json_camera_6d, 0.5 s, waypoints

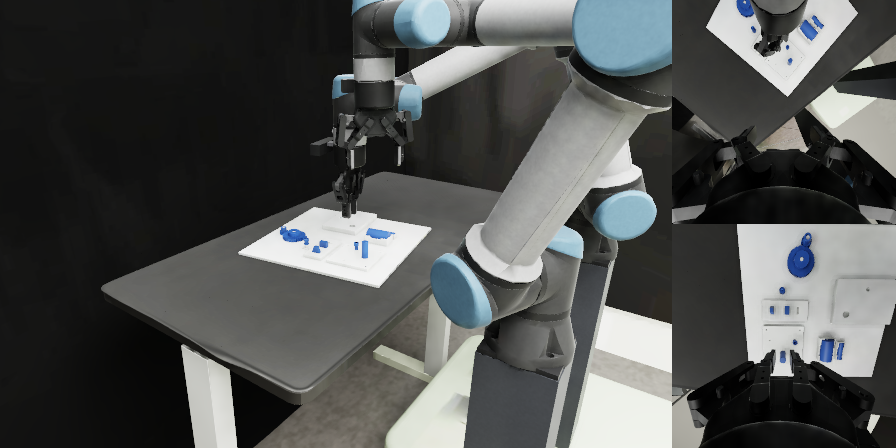R 33 -39 1173, 1 93 36, 46 -33 83, 24. L 75 -117 954, 3 94 34, 98 -10 19, 85. Camera 527, 0 -93 -37
{"right": {"position": [0.033, -0.039, 1.173], "rotation": [-0.889, -0.161, 0.429, 0.458, -0.327, 0.826], "gripper": 0.024}, "left": {"position": [0.075, -0.117, 0.954], "rotation": [-0.215, -0.323, 0.922, 0.976, -0.102, 0.191], "gripper": 0.085}}

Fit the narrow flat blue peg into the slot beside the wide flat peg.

{"done": true}
